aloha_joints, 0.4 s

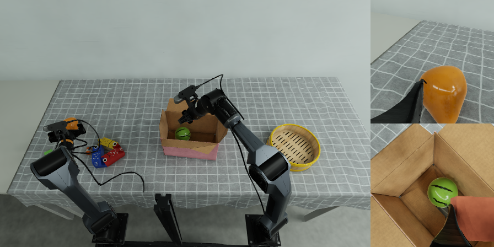R joints 35 108 -108 3 65 -5, 375 -7 230, 40 32 -86, 63 -78 1, 35. L joints 42 106 -44 29 -43 -18, 401 558 107, 88 34 -33, 37 -93 1, 98. Camera -154 -21 939, 57 3 -82, 2 -100 -2
[0.729, 1.852, -0.764, 0.509, -0.758, -0.319, 0.98, 0.613, 1.884, -1.892, 0.047, 1.139, -0.090, 0.35]

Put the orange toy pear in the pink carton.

[0.760, 1.911, -0.752, 0.498, -0.835, -0.279, 0.99, 0.614, 1.879, -1.908, 0.061, 1.152, -0.094, 0.24]
